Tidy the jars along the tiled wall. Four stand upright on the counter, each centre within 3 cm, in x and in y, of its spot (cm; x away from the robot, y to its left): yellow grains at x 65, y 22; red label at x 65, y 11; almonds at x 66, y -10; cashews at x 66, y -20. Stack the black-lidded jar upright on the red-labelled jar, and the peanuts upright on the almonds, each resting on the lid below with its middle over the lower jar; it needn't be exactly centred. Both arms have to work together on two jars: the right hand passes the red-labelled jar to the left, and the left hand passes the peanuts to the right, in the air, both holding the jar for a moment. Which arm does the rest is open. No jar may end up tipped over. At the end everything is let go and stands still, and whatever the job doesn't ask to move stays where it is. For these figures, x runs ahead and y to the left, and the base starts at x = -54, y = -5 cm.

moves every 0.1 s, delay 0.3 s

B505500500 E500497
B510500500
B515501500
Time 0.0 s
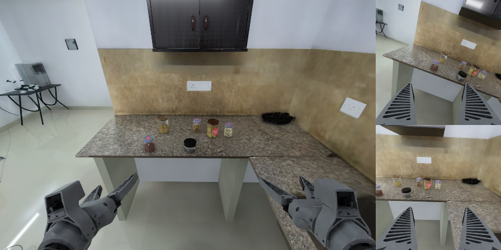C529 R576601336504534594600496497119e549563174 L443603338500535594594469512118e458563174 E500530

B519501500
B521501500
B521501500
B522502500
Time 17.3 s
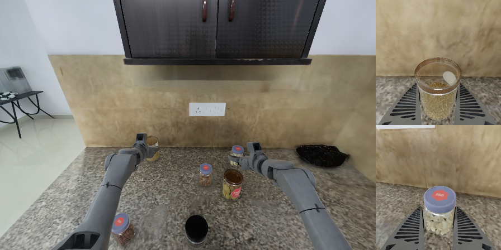C530 R565647422483551584598500520074e567602267 L444646440502551586600499498090e432596281 E500530

R472508542501498500490 L499509505
R480512529 L500504503
R487512519
R492512509
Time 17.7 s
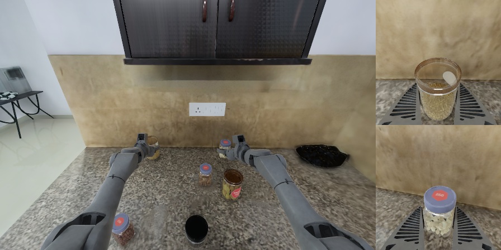C530 R555650438480551584597501523074e563596282 L443650445502551586600500498090e432592288 E500530

R494509504
R496505502
R496501501
R496500500
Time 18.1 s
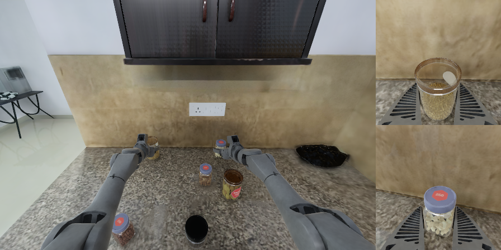C530 R551656445479551584597501523074e560591291 L443651445502550586600500498090e432592288 E500530

R496500500
R496500500
R496500500
R498499500
hold
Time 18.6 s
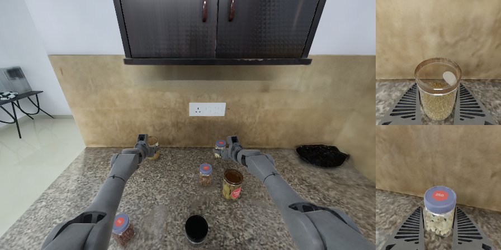C530 R551657445479551584597501523074e559591291 L443651445502550587600500498090e432592288 E500530

hold
R499500500501500499523 L500500500500499500523
R500500500501500499523 L500500500500499500523
R500501499500500500516 L499500500500500500516
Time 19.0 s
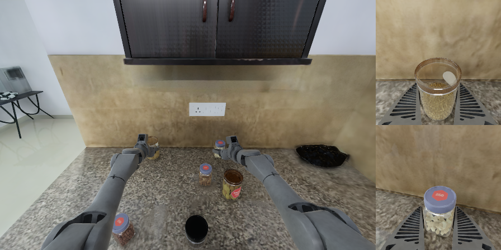C530 R550657445479551584597500524074e559591291 L443651445502550587600501498090e432592288 E500530

R500503498
R500503498
R500502498
hold
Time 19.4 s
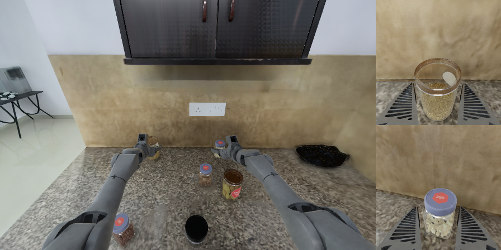C530 R550656446480550584597499524095e559591291 L443650446502550587600501498110e432592288 E500530

hold
hold
R503495493 L500496492
R505489487 L500492485
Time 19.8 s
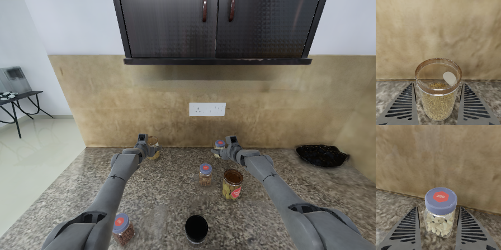C530 R550656445480550584597499524095e559592290 L443651446502550587600501498110e432592287 E500530

R511480472 L501488468
R513473461 L502484456
R511472449500499501525 L508484446499503499510
R508471442500497501525 L514486440499507499510
R502476437500496500514 L520490437499510499506
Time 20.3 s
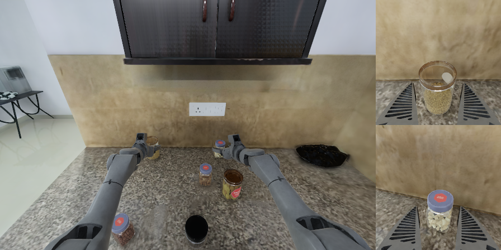C530 R553647436480549585597499524095e563597279 L444643436501549587600501498110e431597277 E500530

R497480436501496500500 L524493437500511499500
R495485434501496501500 L528496438500513499500
R496487433500496501500 L531498439500514500500
R500490432500495501500 L531499440500515500500
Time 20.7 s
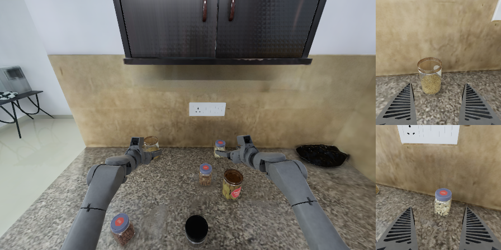C530 R553636416476548584596499528118e568603262 L449636416511548587599500487118e427601260 E500530

R504491432501495501500 L533497441501515499500
R508497432501495500500 L533497441501515499500
R510502432501495500500 L535497441500516499500
R512514437501496501500 L534497442500515499500
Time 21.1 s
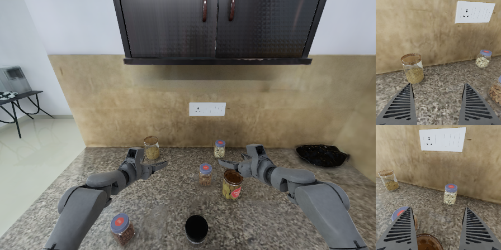C530 R553628387470546584594500534118e573604235 L463633390531546583594500465118e418598238 E500530

R512523441500497501500 L534496442501515499500
R510522456 L535496441501514499500
R507518471499499500500 L535495441501513499500
R504508486 L532495444500511499500
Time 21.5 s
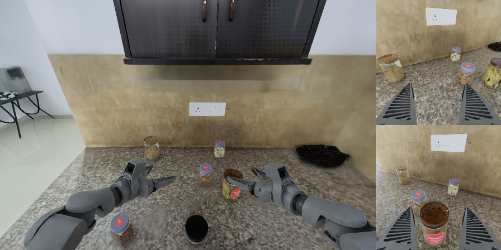C530 R558632362465544583592499539118e575597211 L476630367548544576584500446118e412591222 E500530

R502502496 L529496448500509500500
L521498461500506500500
R501498501 L516499471500504500500
R501498501 L508500485
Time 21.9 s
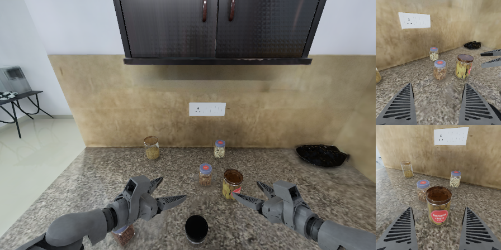C530 R559637355464545582592500540118e575593202 L487628348559542569576500435118e409583210 E500530

R501498501 L503500494
hold
hold
hold
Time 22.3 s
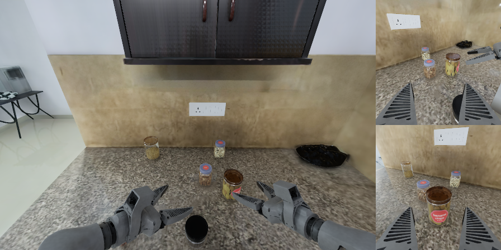C530 R559636355464545582592500540118e575593202 L492627339562542566573501431118e408579204 E500530

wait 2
R497504507
R493508515
R486513527
R484517535
R487515533
R490511528
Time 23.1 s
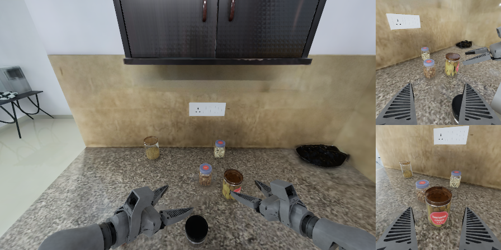C530 R558639359464544582592500540118e575595205 L492627339562542566572501431118e408578204 E500530

R492508521501500500492
R493505515501500500492
R495502509500500500484
R497499504500500500484
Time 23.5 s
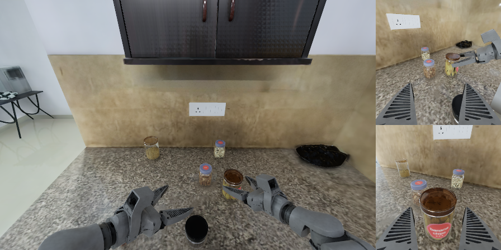C530 R553645370464544582592500540117e573600216 L492627339562542566572501431118e408578204 E500530

R498501501500500500484
R498501500500499500484
R498500500500499500484
R498500500500500500484
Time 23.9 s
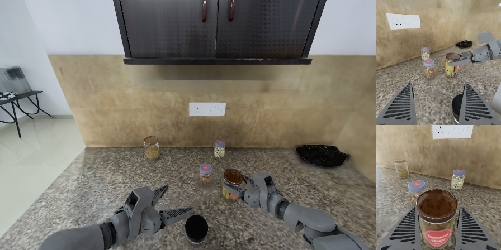C530 R552646373464544582592500540090e573601219 L492627339562542566572501431118e408578204 E500530

R495491499500500500492
R493482498500500500492
R481473493500497500492
R470470487500495500490
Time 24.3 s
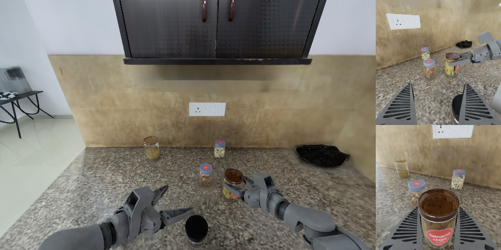C530 R552646373464544582592499540086e573601219 L492627339562542566572501431118e408578204 E500530

R458473481500491500490
R452478478500488500490
R449483478499486500490
R449486478499485500490
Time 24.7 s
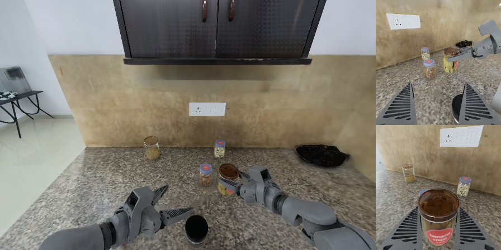C530 R540633369458544580589499546086e574601218 L492627339562542566572501431118e408578204 E500530

R451487480501488500490
R452487481501490500490
R465491487500495499490
R478492493
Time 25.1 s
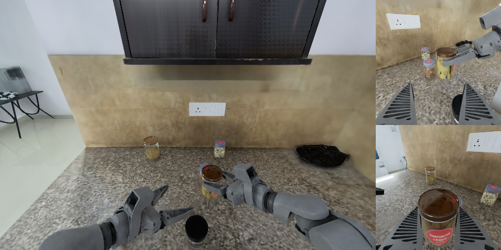C530 R521628361445544571579500561086e577600219 L492627339562542566572501431118e408578204 E500530

R489495496
R497497499
hold
hold
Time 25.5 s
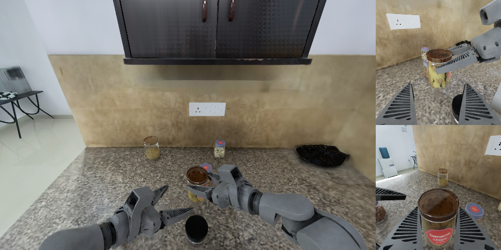C530 R508625356441545567575500566086e577601219 L492627339562542566572501431118e408579204 E500530

hold
L507504507
L513509514
L520518528
L527523538
L523518538
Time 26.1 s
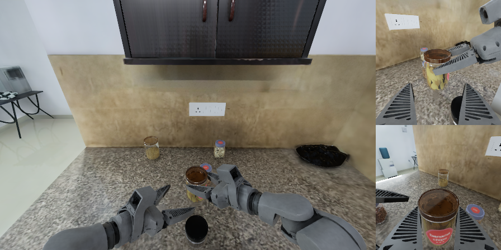C530 R508625356441544567575500566086e576601219 L495628340563542566572501431118e409581207 E500530

L518513533
L512510523500499500492
L507508517500499500492
L503505509499499500484
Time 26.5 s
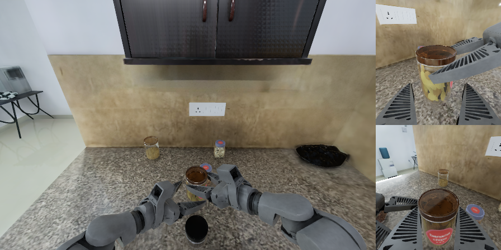C530 R508625356441544567575499566086e576601219 L506636351563542565572501431118e412591220 E500530

L500502504499500500484
L499502501499500500484
L499502500500500500484
L498502501500499500484
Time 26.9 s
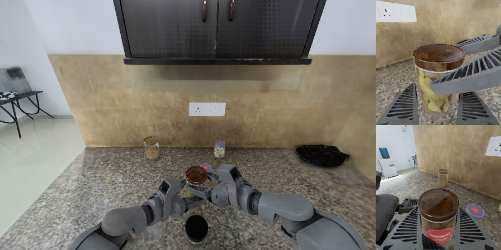C530 R508625356441544567575499566086e576601219 L510638357563542566572500431100e415594226 E500530

L498502501500499501484
L498502501499499501492
L498502501499500500492
L498501501500500500492
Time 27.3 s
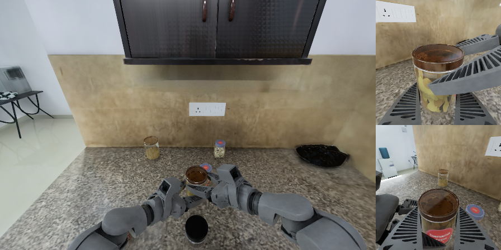C530 R508625356441544568575499566086e576601219 L510638357563542566572500431090e415595226 E500530

L498501501
L498501501
L498501501
L498501501
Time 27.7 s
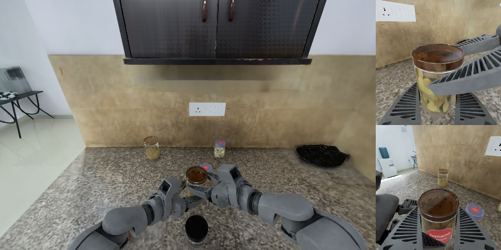C530 R508625356441545568575499566086e576601219 L510638357563542565572500431090e415595227 E500530

L498500501
L498500501
L498501501
L498501501
L498500501
L498500501
R499500500500500501523 L498501501
R499500500500500501523 L498501501
R500500500500500500516
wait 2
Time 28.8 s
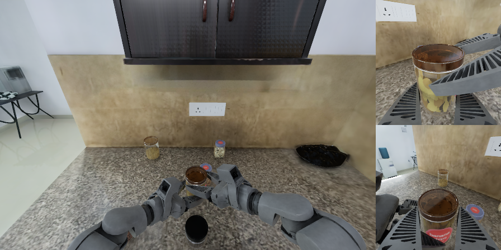C530 R508625356441544568575499566104e576601219 L509639357562542566573500431090e415595227 E500530

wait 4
R505497494
R510493489
R519490481
R525488475
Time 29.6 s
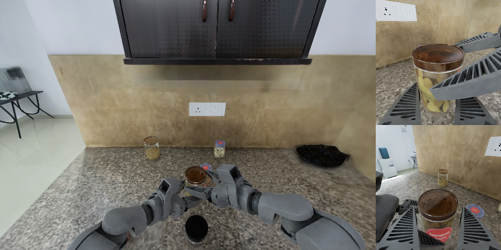C530 R508624356441544568575499566107e577600218 L509639357562542566573500431090e415595227 E500530

R525495481500501500500 L496502509500498500490
R522502490500503500500 L491504518500497500490
R518514507499508500500 L483508536500493500490
R515523521498512500500 L477510550500489500490
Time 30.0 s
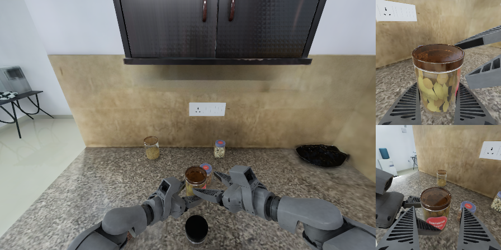C530 R516620349442544568576499565107e579597212 L509639357562542566573500431090e415595227 E500530

R512533535498518499500 L475509557500486500490
R510538544497524498500 L475508559501484500490
R506536544497522499500 L477507560501483499490
R505532543498519499500 L478506560500482499490
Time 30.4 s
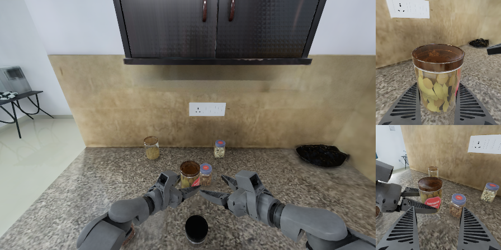C530 R523628354452546574584500554107e574596208 L502643372554543572580500440090e420598234 E500530

R504522533500513499500 L479504560500481499490
R501512524501507500500 L479503560501481499490
R501504514501503500500 L480501560501483499490
R499499507 L481497561501484499490
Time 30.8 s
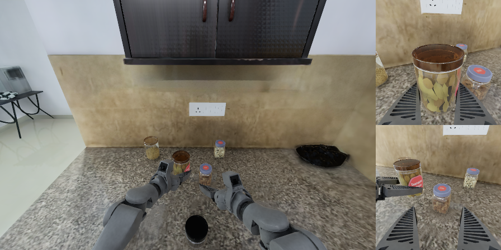C530 R527643369476551583596499528107e558600215 L491647396534543584593501462090e431603246 E500530

R500497503 L479497563501485500490
R500497502 L480498563502486500490
R500497502 L482502558502491499490
R500497502 L485506552501495499490
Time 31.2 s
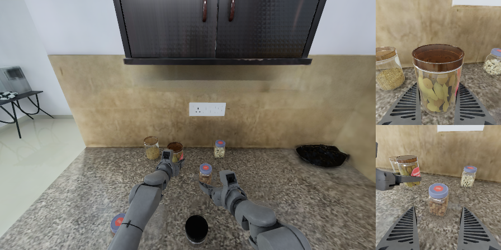C530 R527646373479551584597500524107e554601219 L482651419512544589599501486090e443603263 E500530

R500498501 L489510537501497499490
R500498501 L495510524
L497510513
L498508507
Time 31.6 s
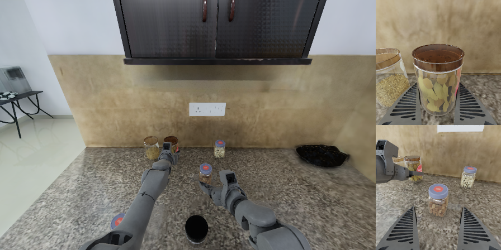C530 R527646374479550584597499524107e554601219 L475655440502544590600501497089e448597283 E500530

L500503504
hold
hold
hold
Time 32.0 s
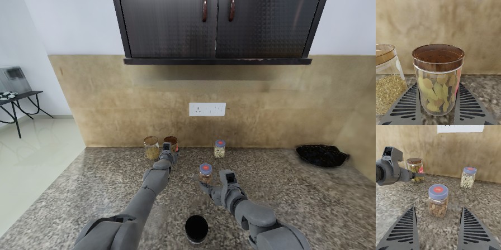C530 R527646374480550584597499524107e554601219 L474659445501542591600501498089e448593290 E500530

hold
hold
hold
R498505508 L500501499500500500523
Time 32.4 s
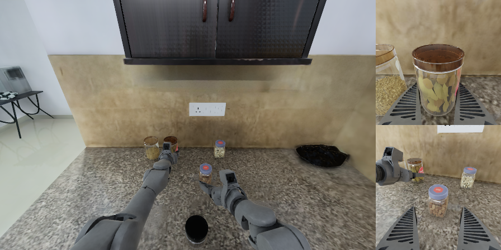C530 R527645374480550584597499524107e554601219 L474659445501542591600501498089e448592291 E500530

R496509515 L500501499500500500523
R492515528 L500500500500500500516
R490519537
R490516535 L500497492
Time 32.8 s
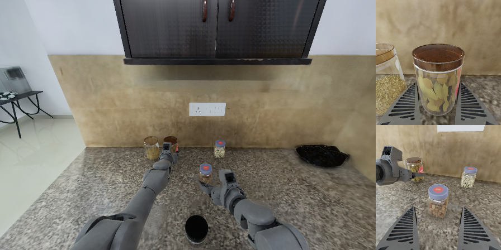C530 R526648376480551584597499524107e553602223 L474660445501542591600500498108e448593291 E500530

R491512529 L501494484
R493509520500500501492 L503492467
R495506515500500501492 L503489454
R497502508500500501484 L500489442499502501500e490522440
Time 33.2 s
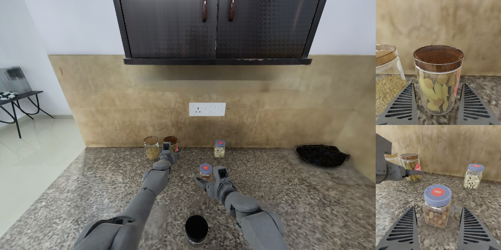C530 R523655389480551584597499524107e551604233 L474658442502542591600500498110e447595285 E500530

R498500503500500501484 L497489437498503502500e486517437
R499500501500500501484 L491489435497503502500
R500501500500500501484 L491489435498504501500
R500500500500500500484 L487489436498505501500
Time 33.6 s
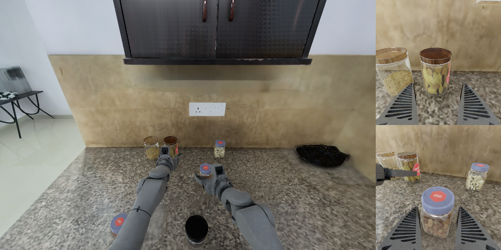C530 R522657393480550584597499524088e550604238 L475651426503542591600500497110e445602268 E500530

R500500500500500500484 L482491436497505501500
R500488503500500500492 L478490437497505501500
R500475507500500500492 L477491438497506501500
R499467510501500500492 L478491439497506501500
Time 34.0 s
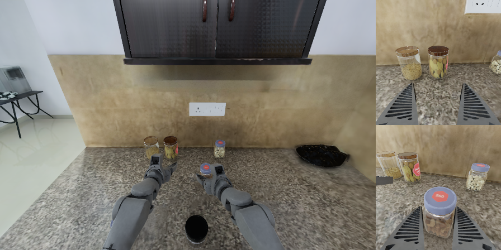C530 R522657393480550584597499524076e549604238 L470645401508544590600501491110e438604243 E500530

R499467510 L479491438497506501500
R499480505 L479491438497507501500
R499492502 L479491438497507501500
L480490439497506500500
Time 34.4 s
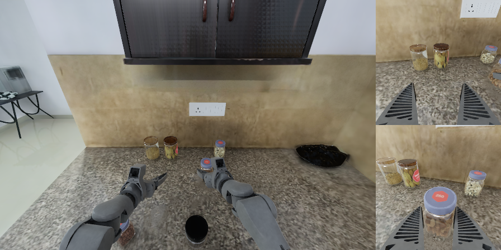C530 R522648395480550584597499524076e549604240 L459639378514546588599501484110e428598221 E500530

L481491439497506500500
L481495438497506501500
L482499438497506501500
L482507438498505500500
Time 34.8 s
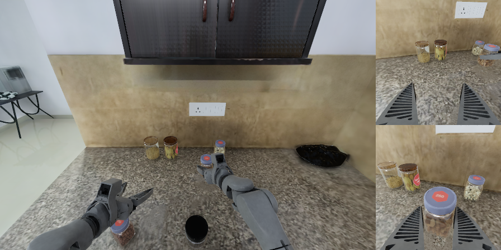C530 R522644396480550584597499524076e549604242 L447634351521549584597501475110e420580196 E500530

L481513438498505500500
L480520442497504500500
L483523447498503500500
L488520462
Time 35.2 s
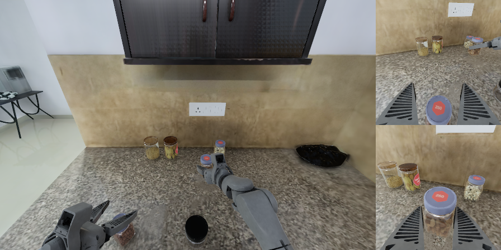C530 R522644396480550584597499524076e549604242 L438635328527551581594501467110e421561180 E500530

L491515474
L496508487
L499503495
hold
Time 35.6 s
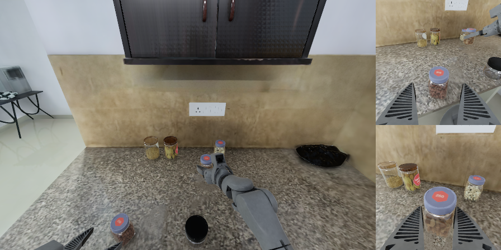C530 R522644396480550584597499524076e549604242 L433642313530552580594500465110e423551174 E500530

hold
hold
hold
hold
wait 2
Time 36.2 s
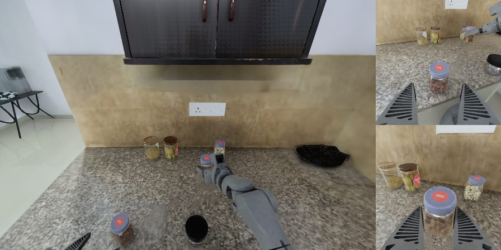C530 R522644396480550584597499524076e549604242 L432643311529553580594500465110e424551174 E500530

R500500509 L503505507
R500500519500501500490 L506510514
R500501536500504501490 L508518526
R501501549500507501490 L511523534
R501497559501508500490 L509520532
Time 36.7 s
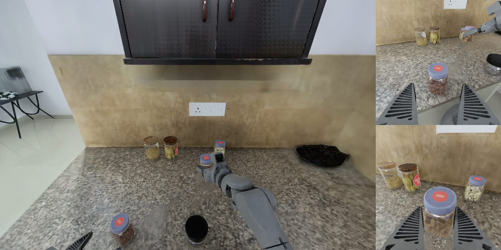C530 R521645399480550584597499524076e547604247 L434644313530553580593501464110e423554175 E500530

R500496562501508500490 L506516527
R500497563501508501490 L504513519499500500492
R499499563502507501490 L503510514499500500492
R498504555502505501490e498475554 L501506508500500500484
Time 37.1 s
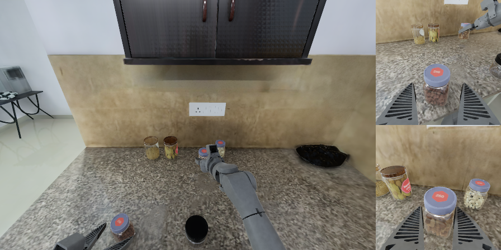C530 R521647417487552585599499516076e542600261 L438652323530553580593501464110e421564181 E500530

R498507548e504474550 L499503503500500500484
R503510534 L499502501500500500484
R504510522 L499501501500500500484
R504511510 L500500501500500500484
